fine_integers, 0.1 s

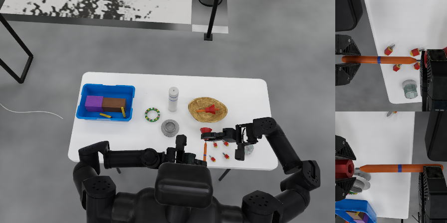R 412 -141 125, 8 76 -64, -6 65 76, 33. L 263 -137 123, 6 -65 -75, -8 -76 65, 14. Camera -26 35 1298, 44 3 -90, 9 -100 1
41184,-14128,12509,-331,27636,12803,3261,26296,-13737,12253,24285,-741,1150,1410

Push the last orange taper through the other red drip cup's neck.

41159,-14129,12497,-326,27642,12798,1806,26735,-13463,12222,24266,-803,1001,0
